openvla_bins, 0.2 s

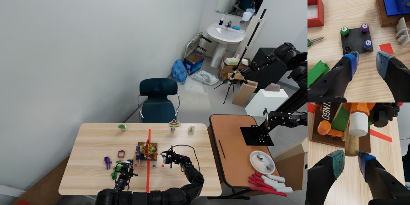R 69 402 1182, -74 -4 67, 2 -100 -3, 15. L -186 494 1176, 13 -19 97, 99 13 -11, 22. Camera 1273, -1 -62 -78

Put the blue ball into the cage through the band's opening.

128 128 128 128 128 128 0 128 128 128 128 128 128 64
